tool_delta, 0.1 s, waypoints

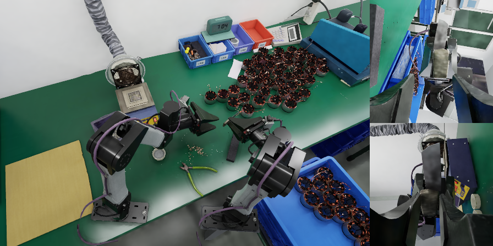R 198 700 452, -56 4 82, -5 100 -8, 24. L 127 705 451, 92 16 37, 12 -98 13, 48. Camera 852, 2 85 53, 100 -2 0

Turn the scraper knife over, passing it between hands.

R492505498500498497476 L499505502498496501501
